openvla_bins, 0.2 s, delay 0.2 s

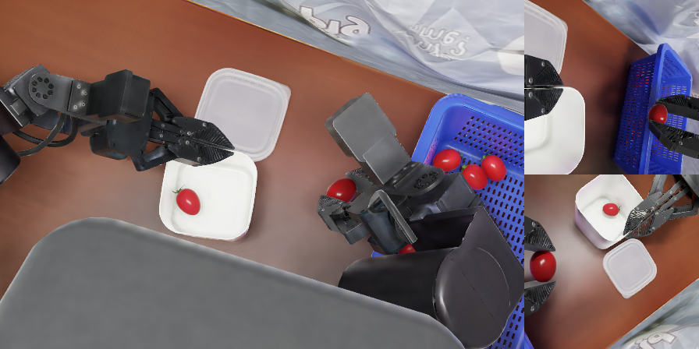R 93 23 934, -29 -8 95, 77 -61 18, 35. L -53 -31 1010, 80 22 55, -14 97 -18, 2. Camera 1081, 0 -16 -99

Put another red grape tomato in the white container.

111 127 130 127 127 134 46 128 128 128 128 128 128 0
